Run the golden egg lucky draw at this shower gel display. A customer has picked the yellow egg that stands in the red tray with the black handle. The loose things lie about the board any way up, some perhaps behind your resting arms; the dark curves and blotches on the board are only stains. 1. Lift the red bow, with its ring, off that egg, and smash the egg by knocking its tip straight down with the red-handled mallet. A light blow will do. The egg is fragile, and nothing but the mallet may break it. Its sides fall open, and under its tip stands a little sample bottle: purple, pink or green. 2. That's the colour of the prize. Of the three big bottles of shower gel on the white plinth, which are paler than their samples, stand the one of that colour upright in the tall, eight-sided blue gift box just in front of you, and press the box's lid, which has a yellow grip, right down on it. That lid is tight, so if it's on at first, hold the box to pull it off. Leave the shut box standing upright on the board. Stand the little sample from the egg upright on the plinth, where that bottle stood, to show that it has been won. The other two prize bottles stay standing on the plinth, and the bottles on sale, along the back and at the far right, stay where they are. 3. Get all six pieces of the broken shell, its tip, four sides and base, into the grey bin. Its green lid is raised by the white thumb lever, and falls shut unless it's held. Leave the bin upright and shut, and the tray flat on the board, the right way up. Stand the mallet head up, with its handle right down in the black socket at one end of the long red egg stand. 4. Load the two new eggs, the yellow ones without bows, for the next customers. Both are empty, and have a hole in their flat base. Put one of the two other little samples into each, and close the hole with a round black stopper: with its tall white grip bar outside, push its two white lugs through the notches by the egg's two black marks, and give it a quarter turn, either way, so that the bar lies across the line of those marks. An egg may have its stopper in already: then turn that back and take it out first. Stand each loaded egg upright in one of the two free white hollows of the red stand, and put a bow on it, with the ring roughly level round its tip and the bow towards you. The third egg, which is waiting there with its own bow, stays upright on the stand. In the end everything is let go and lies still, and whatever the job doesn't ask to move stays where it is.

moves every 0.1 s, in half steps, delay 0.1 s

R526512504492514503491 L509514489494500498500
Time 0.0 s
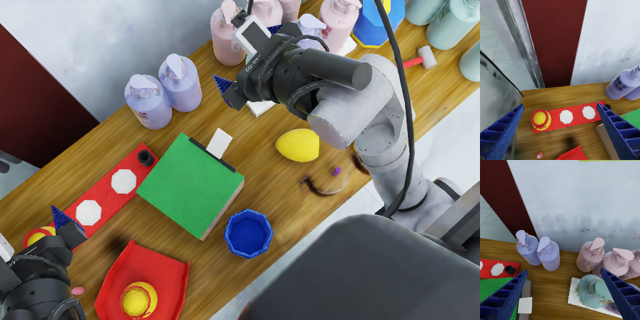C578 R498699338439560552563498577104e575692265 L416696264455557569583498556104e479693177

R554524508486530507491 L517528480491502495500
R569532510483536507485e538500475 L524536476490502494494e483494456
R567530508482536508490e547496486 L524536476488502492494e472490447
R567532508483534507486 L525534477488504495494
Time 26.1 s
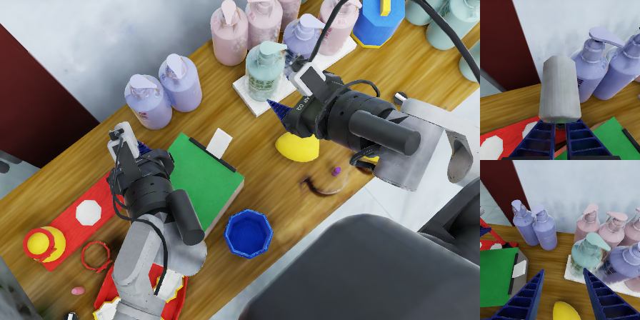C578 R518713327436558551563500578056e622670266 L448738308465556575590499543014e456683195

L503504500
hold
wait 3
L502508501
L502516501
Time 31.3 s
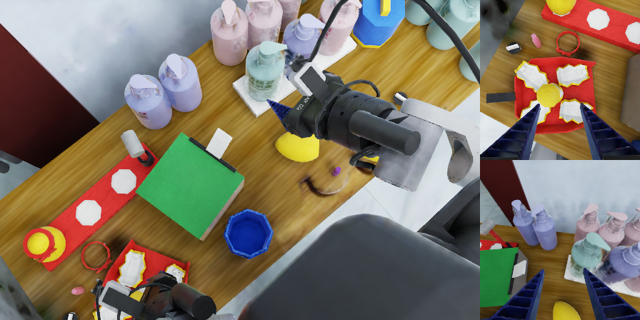C578 R518713327436558551563500578056e622670266 L453751233452586518540503592057e481690157

L497508482501496498500
L499506486
L498506487501496498500
L496506489e515498489
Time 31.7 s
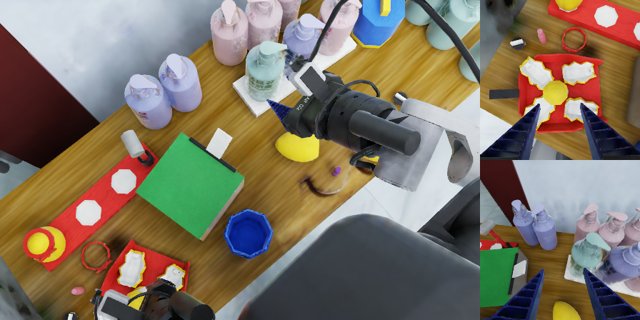C578 R518713327436558551563500578056e622670266 L452753229453586517537502593057e482689154

L496506489501496498500e515498489
L499506489
L498504493
L498502496
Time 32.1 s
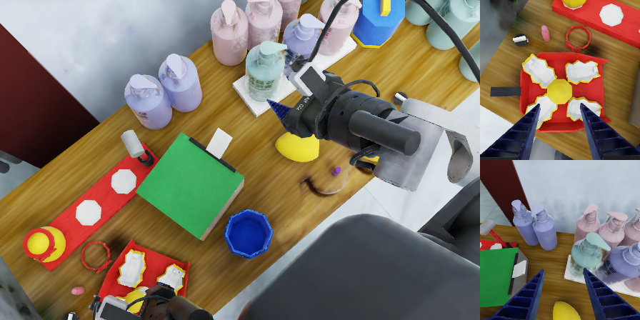C578 R518713327436558551563500578056e622670266 L452754228453587517535500594057e484688152

hold
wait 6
L489518504
L478536507
L482526505
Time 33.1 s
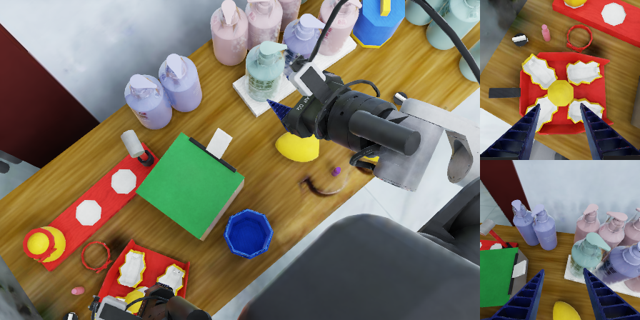C578 R518713327436558551563500578056e622670266 L451756228453587517535500594057e484688152

L485524505
L485528508
L486524507
L495510503501500498495
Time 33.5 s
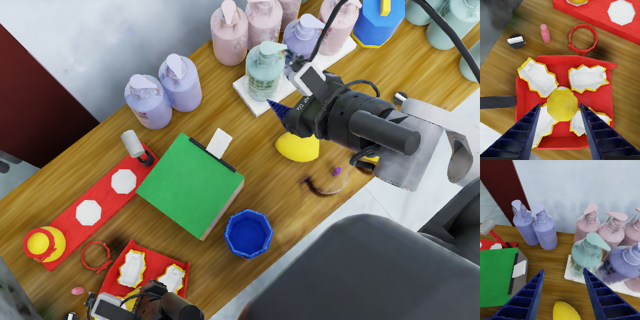C578 R518713327436558551563500578056e622670266 L447762228453587517535501594057e482689154

L499502504501500498495
L500500503500500500490
L502500501500500500490
L502498501500500500490
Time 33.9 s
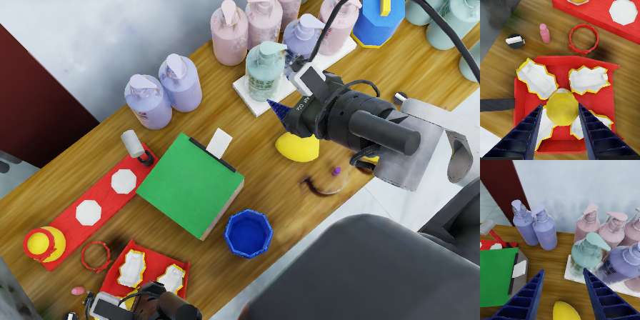C578 R518713327436558551563500578056e622670266 L447763229453587517535500594048e482689154

L502498501500500500490
L503498503500500500490
L503500503500500500490
L502500504500500500495
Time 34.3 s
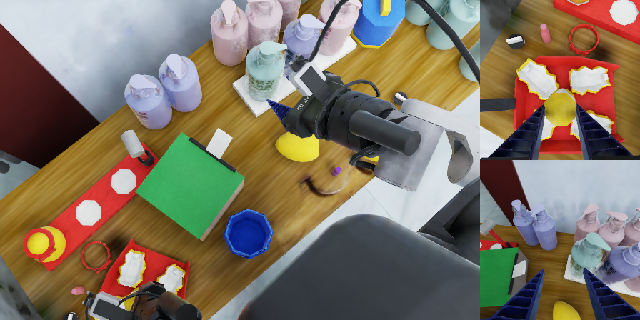C578 R518713327436558551563500578056e622670266 L447763229453587517535501594042e482689154

L503500503500500500495
L503474503500500500495
L503450503500502500505
L500464506
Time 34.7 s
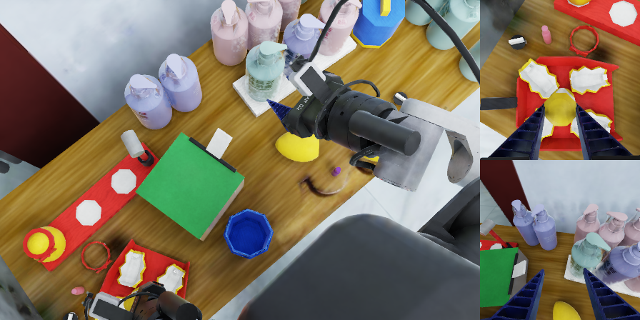C578 R518713327436558551563500578056e622670266 L447760229453587516535501594042e482689154

L499488502
hold
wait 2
L493500478
L484502454
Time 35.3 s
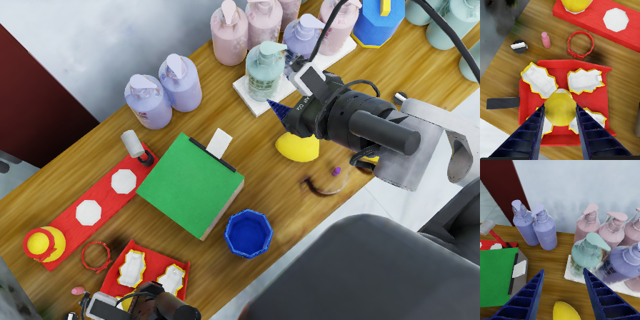C578 R518713327436558551563500578056e622670266 L447757228453587517535500594042e481688153

L481512449
L484518457
L489534467
L493546475
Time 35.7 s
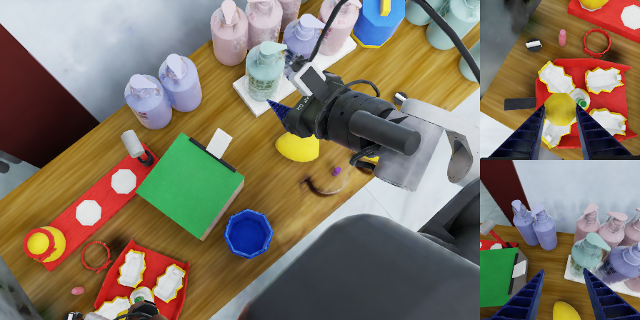C578 R518713327436558551563500578056e622670266 L443760220453587518536500593042e480684145

L495556482
L495558485
L501536493498500499514
L503512500500500500512
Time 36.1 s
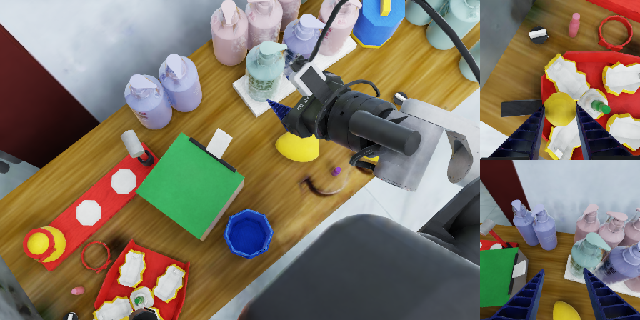C578 R518713327436558551563500578056e622670266 L442770216453587517535501594044e481684144

L503500505501500498508
L505502504
hold
hold
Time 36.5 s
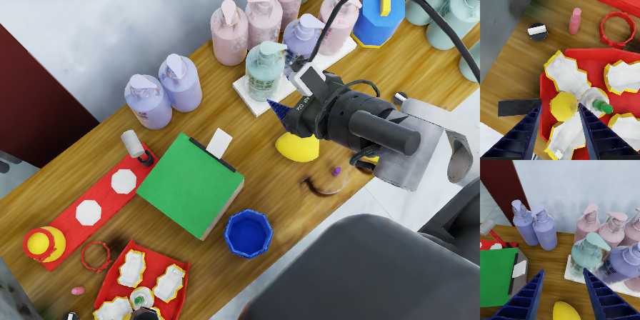C578 R518713327436558551563500578056e622670266 L442771216454587517535500594053e481684145

L520478523500500500495
L538456544500500500495
L551442563503502500490e536522534
L551442560503502500490e536522537
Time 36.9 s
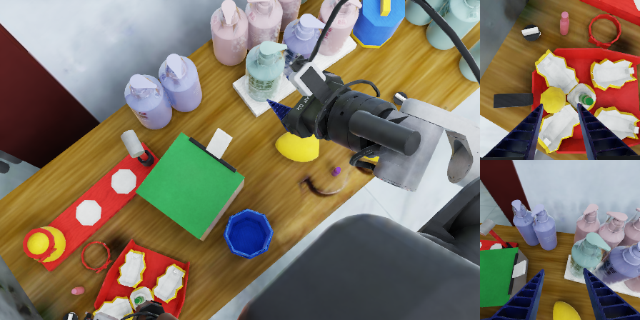C578 R518713327436558551563500578056e622670266 L447765221453587516535501594048e483686147

L534466537503500500490
L511488515503500500494
hold
hold
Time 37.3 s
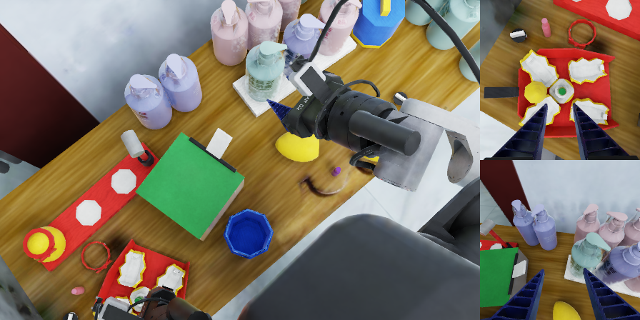C578 R518713327436558551563500578056e621671265 L452759227453587517535500594037e487688152

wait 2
R502518515503514503500 L499510502500498500500
R505538534506528505500 L496520505500494500500
R504552535503532505500 L495524506500494500500
R502550537503532505500 L495524509500494500500
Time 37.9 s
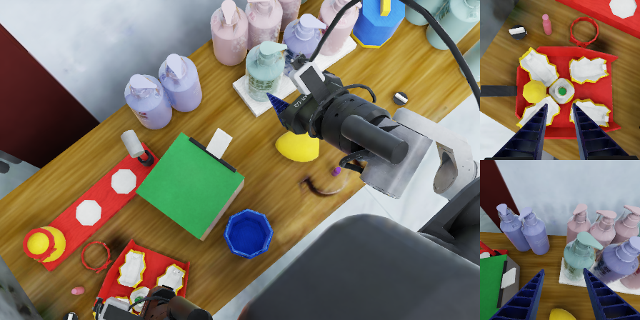C578 R519716331441555559570499571056e617676260 L452761227453587516533500594036e487689152

R502548537503532505500 L492522506
R501550535503532505500 L492520506
R494542537503524503500 L490520505502498501500
R488534538502514501500e462518522 L492520506e482502511
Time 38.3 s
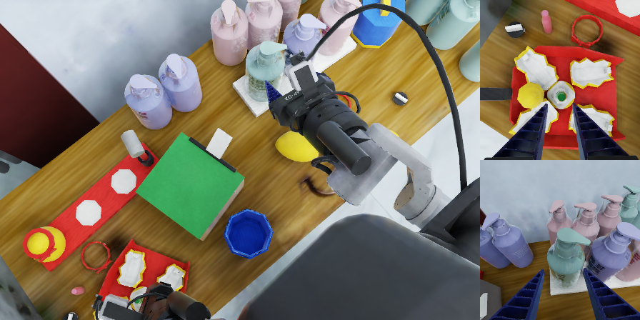C578 R519726340456550574586500551056e602686249 L450766228453587515530500595036e487690155

R485520545500506500500e485510553 L490520505e478502513
R479516542 L490518505
R479512542 L493520505
R481512542 L490518505
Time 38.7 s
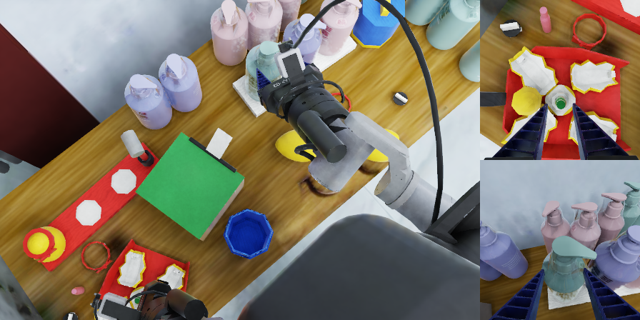C578 R515731348459550576588500547056e596689255 L448770229453587515530499595036e484690156

R489506528e497498540 L493512502
R498502511500502500463e507496525 L497504503500498500470
R502502501501500498463 L500500503500498500470
R500502500501500498475 L500498503500500500482
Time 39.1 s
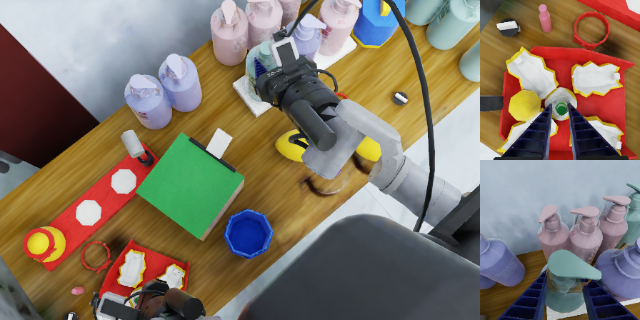C578 R514731353459550577589501547038e594689261 L447772229453587515529500596020e484690157

R502502501501500498488 L499500502499500502491
R502502501501500498488 L499500502499500502491
R502502501500500500488 L502500501500500500491
R502478501 L502462501
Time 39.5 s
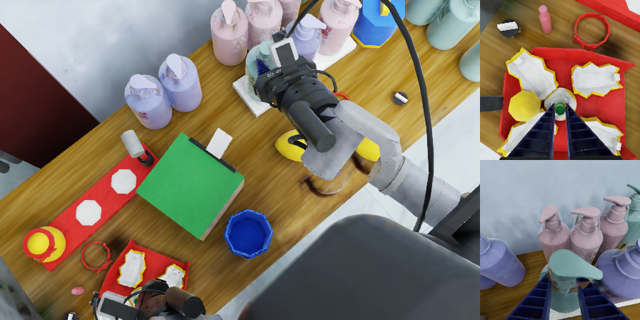C578 R513731353459550577588500547032e594689261 L447772229452587515529500596016e484690158

R503454500 L502424501
R499456504 L499442504
R493470508506498502490 L500480503
R496486507
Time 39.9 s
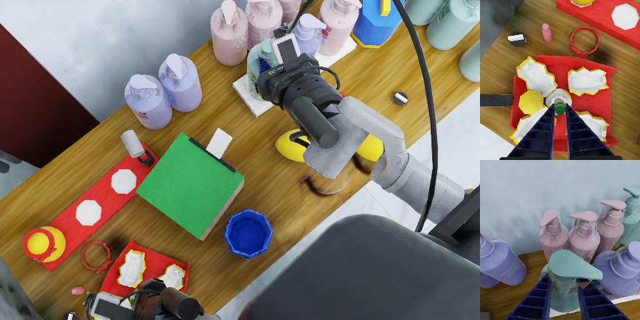C578 R514728352460551576589500546032e596688263 L447762229452587515529499596016e483690156

R498488506
R498488506
R496488505
R495486506
R495488506
R496488505
R496488505
R496488505
R495486506
R495486506
R496488505
R496488505
R496490505
R496490505
R496490505
R480460493502486501490 L512480529500514500490
R462430480502472501490 L525460556503530500490
R450408475505466504490 L532450576506536500490
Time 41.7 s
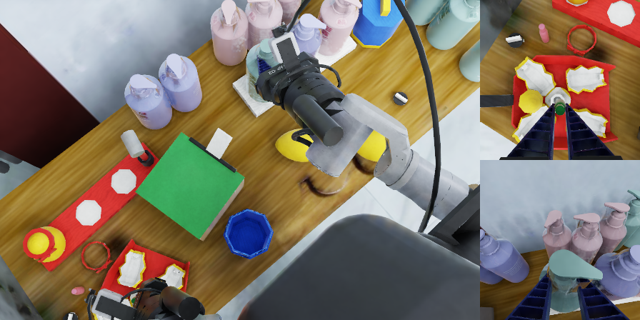C578 R512724350456552573585500552032e598687266 L449760232454587518536500593016e482690157

R450410472505466504490 L532452570506536500490
R457420473504468501490 L530456566504534501490
R462424477504470501490 L528462559502530501490
R474444488504480501490 L521476543502522501490
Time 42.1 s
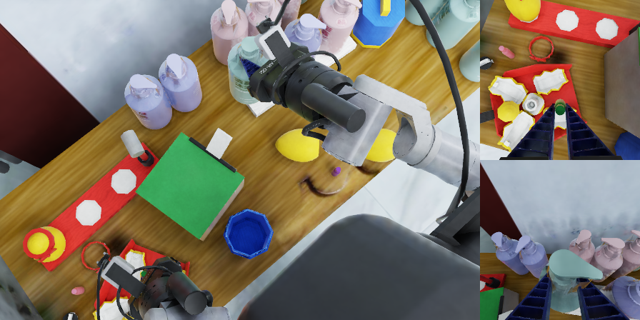C578 R503709344439551560571501571032e605680277 L455751245460586530558498582016e477690161

R476446482503476503490 L523474547502524501490
R474442469502468501490 L530472553500532500490
R474434463505464504490e530450545 L530466563502534501490
R478440462505464504490e531446538 L531468562500534503490
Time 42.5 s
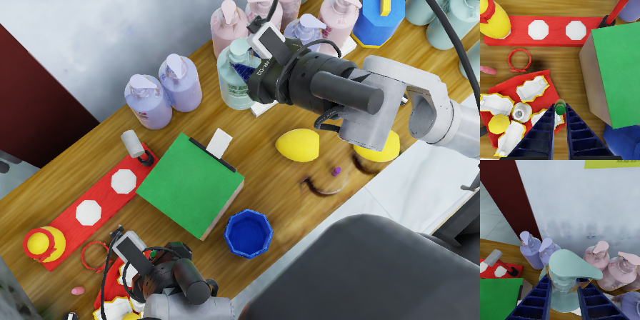C578 R498700337428552547555501583032e609672287 L460746255466586537573499569016e473690167

R489454455503464503490 L534472564500536503490
R494460452503462503490 L533476566499534502490
R500466449503462503490 L531484565500534500490
R502472449503462503490 L530488566500534500490
